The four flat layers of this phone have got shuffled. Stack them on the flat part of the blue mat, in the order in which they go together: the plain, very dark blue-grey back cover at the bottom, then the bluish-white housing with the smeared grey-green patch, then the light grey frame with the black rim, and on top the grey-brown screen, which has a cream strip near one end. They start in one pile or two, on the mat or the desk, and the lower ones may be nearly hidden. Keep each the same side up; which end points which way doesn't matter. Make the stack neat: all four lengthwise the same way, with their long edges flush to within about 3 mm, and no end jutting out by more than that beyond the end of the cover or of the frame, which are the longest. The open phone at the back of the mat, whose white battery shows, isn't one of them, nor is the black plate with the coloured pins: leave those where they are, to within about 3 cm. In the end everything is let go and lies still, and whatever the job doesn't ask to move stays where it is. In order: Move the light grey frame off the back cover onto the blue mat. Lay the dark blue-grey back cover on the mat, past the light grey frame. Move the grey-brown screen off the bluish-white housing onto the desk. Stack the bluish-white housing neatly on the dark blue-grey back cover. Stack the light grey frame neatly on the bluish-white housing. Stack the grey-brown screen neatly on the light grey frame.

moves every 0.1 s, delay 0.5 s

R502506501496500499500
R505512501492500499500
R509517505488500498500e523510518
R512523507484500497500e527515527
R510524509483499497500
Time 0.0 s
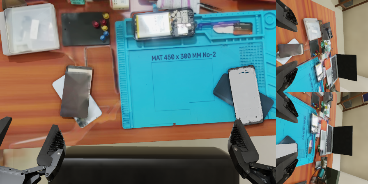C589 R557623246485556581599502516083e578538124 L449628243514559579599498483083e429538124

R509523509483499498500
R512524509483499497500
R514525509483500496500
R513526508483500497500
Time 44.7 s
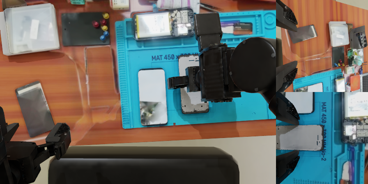C589 R536674260502600500600498506073e564549216 L447642238499591542600501500083e387531178

R472499492
R485501494e495498503
R489504495e495497505
R493505499
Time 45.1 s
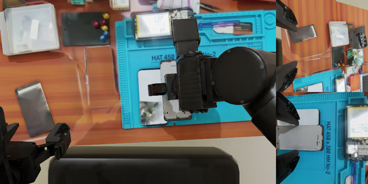C589 R523670256500600500600500507073e563552212 L447642238499591542600501500083e387531178

R489504497
R491503498
R497505500
R500506501
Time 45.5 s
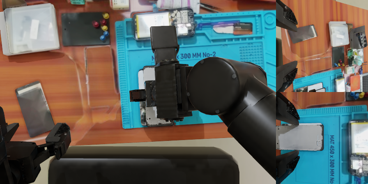C589 R513670252499600500600501506073e558552211 L447642238499591542600501500083e387531178

R501507502
R502506502
R506505504501498498500
R503505502
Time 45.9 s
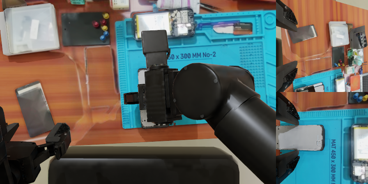C589 R509672251500600500600500507073e555551213 L447642238499591542600501500083e387531178

R504503503
R504502503
R502501503
R502500502
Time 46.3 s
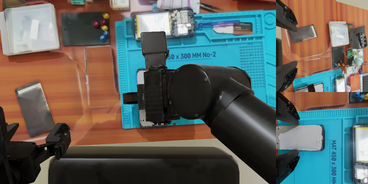C589 R509674251499600500600501506073e553549216 L447642238499591542600501500083e387531178

R501500503
R500500503
Re500502496
Re500503496
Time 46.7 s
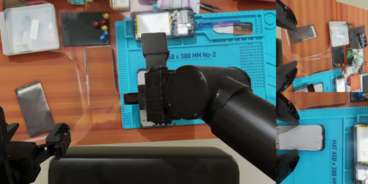C589 R509675251499600500600501507073e552548218 L447642238499591542600501500083e387531178

Re500503496
Re500503496
R499500500500500500514
R499500500500500500510
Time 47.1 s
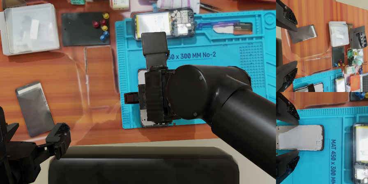C589 R510675251499600500600500507073e552547218 L447642238499591542600501500083e387531178

R500500500500500500508
R500500500500500500505
hold
hold
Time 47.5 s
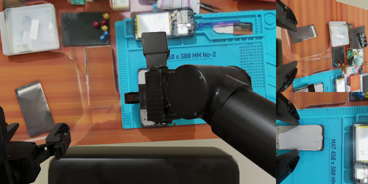C589 R510675251500600500600500507073e552547218 L447642238499591542600501500083e387531178

hold
hold
R500497500
R500494500
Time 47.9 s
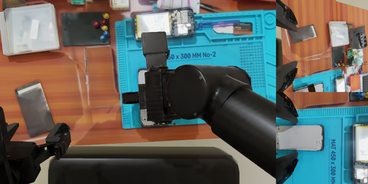C589 R510675251500600501600500507083e552547219 L447642238499591542600501500083e387531178

R509484498502500500500
R517475496504501501500
R510483495503500502500
R508485493503499502500
R518482493505500501500
R533482493506501500500
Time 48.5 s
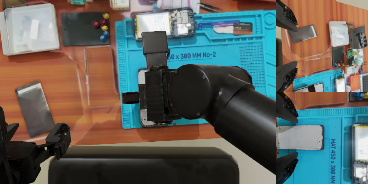C589 R511673252500600501600500507083e556547218 L447642238499591542600501500083e387531178

R514488493504500501500
R511487493504500501500 L496507501498498500500
R521482493506501501500 L492513502497496499500
R533481492506501500500 L490515505497495499500
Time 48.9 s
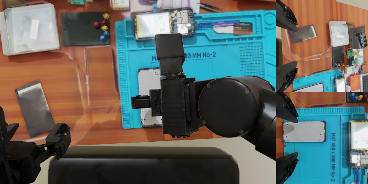C589 R518665250499600507600500506083e574548216 L447642238499591542600501500083e387531178

R516488493503500500500 L494509505499496500500
R513487494504500500500e519496484 L491515506497494500500
R522483495506500501500e527491478 L486525506494492499500
R532482491506501500500 L481529510494490500500
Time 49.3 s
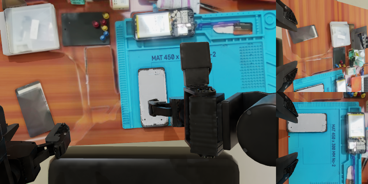C589 R527660249499599514600500505083e589547210 L446644238499591540600500501083e388532178

R517488494504501500500 L488517508497494500500
R514488494503501501500 L490518507496494499500
R523483494506501501500 L485526507494491499500
R532481493507501499500 L482529510494490500500
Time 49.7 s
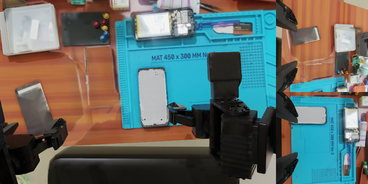C589 R537654247499598521600500504083e601543204 L442651239497594535600499509083e390534178

R516488493503500500500 L489517508497494500500
R513494494503500501500 L493510506498496500500
R519495495505500501500 L494511504498496499500
R523497492504501499500 L494510505498496499500
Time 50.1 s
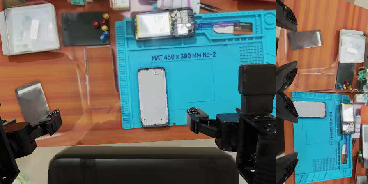C589 R547648245499596528600500502083e611538198 L436660240495596528598499520083e394538181

R516498493503500500500 L495508505498497500500
R511498494 L497506505
R512499495502500499500 L499506503
R509499497 L500506502
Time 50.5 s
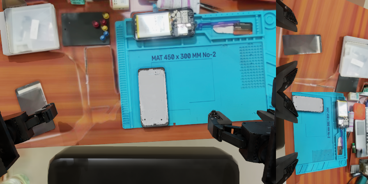C589 R555643244499594535600501502083e618532193 L431668242493597522596500528083e398542184

R507501496501500500500 L500506501
R507500498 L500505502
R507500497501501500500 L500505501
R508500497 L501505502e507505498
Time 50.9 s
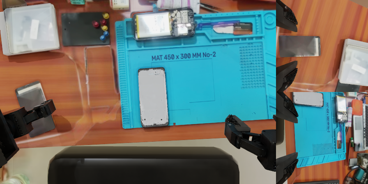C589 R563642242499592539600500501083e623528189 L429671243493598520595500531083e400544185

R506501497501500500500 L501505502
R503500498 L500503500
R501500498
hold
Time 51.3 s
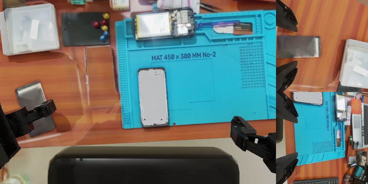C589 R565642242499591541600501501083e624526188 L429674243493598519595500531083e402545186

hold
L500503500
L500506500
L501507500
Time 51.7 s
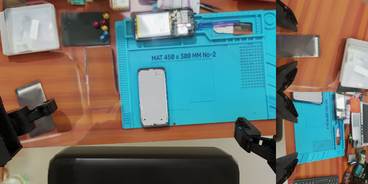C589 R567642241499591542600501500083e624526187 L429675243493598520595500531083e404546185

L501506501
L501504502
L500503502
L500504502
L500503502500499500495
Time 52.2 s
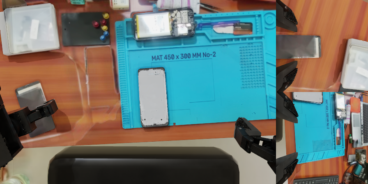C589 R567642241499591542600501500083e625525187 L429677243493598519595500531083e404547186

L501501502500499500495
L501499502500500500495
L500499502500500500493
L500499502500500500493
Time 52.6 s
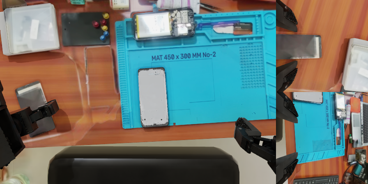C589 R567642241499591542600501500083e625525187 L429679243493598519595500531083e406548186

L500499501500500500493
L500500500500500500493
L499500500500500500493
L499500500500500500495
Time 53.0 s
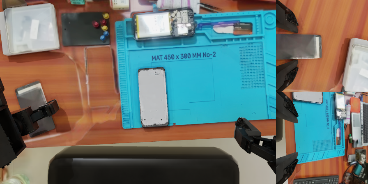C589 R567642241499591542600501500083e625525187 L429679243493598519595500532078e407548186

L499497499500500500495
L499494499500500500506
L510486500
L520481501500502500500
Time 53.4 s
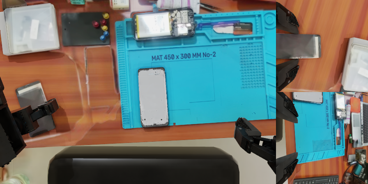C589 R567642241499591542600501500083e625525187 L430679243493598519595500532073e406548187

L531483502500503499500
L533487501500503500500
L535489501500503499500
L537494502500504499500
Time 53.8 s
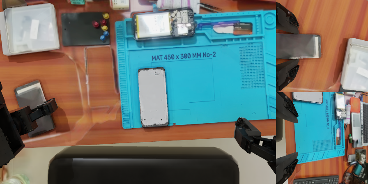C589 R567642241499591542600501500083e625525187 L430677243493598519595501532073e405547186

L536498503500504500500
L535499503500503499500
L533500503500503500500
L533500503500503500500e522511502
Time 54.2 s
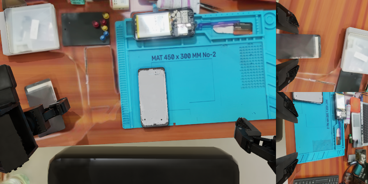C589 R567642241499591542600501500083e625525187 L439671244493598519596501529073e405547186

L534500502500503499500e521510501
L533500502500503500500
L533501501500504501500
L534499503501503500500
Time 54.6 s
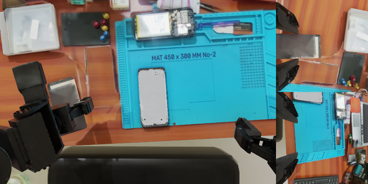C589 R567642241499591542600501500083e625525187 L454669245495598519597500525073e411550188

L533499503500503500500
L534500503500503500500
L533499504500503499500
L532500503500503500500
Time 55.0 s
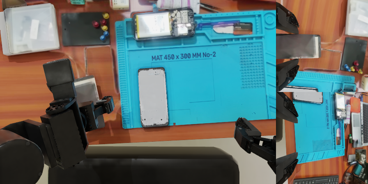C589 R567642241499591542600501500083e625525187 L468670247495598520598501520073e420555190

L533500504500504501500
L534499503500504500500
L533499503501503500500
L531500503501503500500
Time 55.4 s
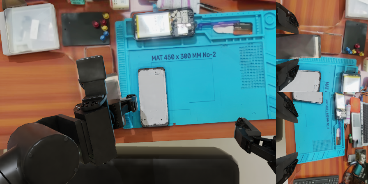C589 R567642241499591542600501500083e625525187 L482669248497598520599500516073e430557193

L530499502
L519499503500502500500
L514502502
L513504502
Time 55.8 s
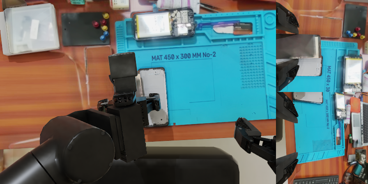C589 R567642241499591542600501500083e625525187 L496670250497598520599500511073e440558197

L514503501500502500500
L511502502
L505504502
L502506501
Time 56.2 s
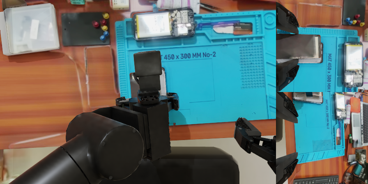C589 R567642241499591542600501500083e625525187 L505670251498598520600500509073e448558199

L500507501e503497507
L501506501e503497508
L500505502
L500504501
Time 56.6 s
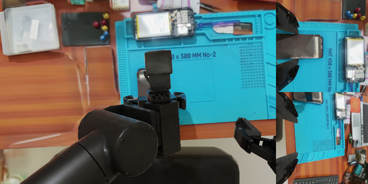C589 R567642241499591542600501500083e625525187 L510671251498598520600501507073e454557201

L501502500
hold
hold
hold
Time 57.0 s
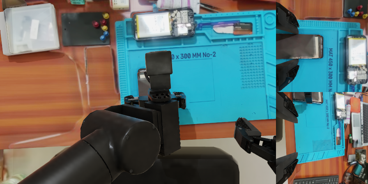C589 R567642241499591542600501500083e625525187 L510674251498598520600501507073e456556203

hold
L500500500500500500514
L500500500500500500510
L500500500500500500509
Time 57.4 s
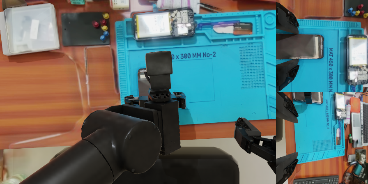C589 R567642241499591542600501500083e625525187 L510675251498598520600501507073e457555204

L500500500500500500505
hold
hold
hold
hold
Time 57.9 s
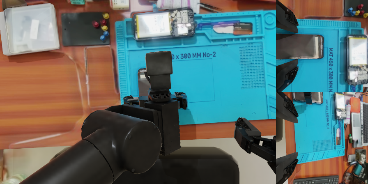C589 R567642241499591542600501500083e625525187 L510675251498598520600501507080e457555204

L500497500
L500494500
L500481496
L499470491
L501464484
L501463479
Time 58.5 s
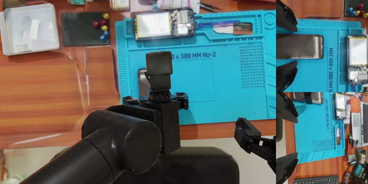C589 R567642241499591542600501500083e625525187 L510674251498598520600501507083e456556204

L502479484
L501495493
L498500498
L498500499
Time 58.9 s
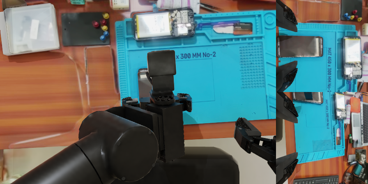C589 R567642241499591542600501500083e625525187 L510665250497598521600501507083e449557202

hold
hold
hold
hold
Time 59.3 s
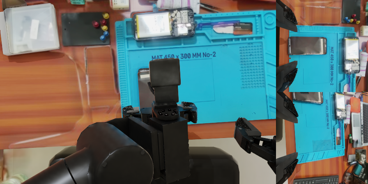C589 R567642241499591542600501500083e625525187 L511658246498598521600501507083e443558198

hold
hold
hold
hold
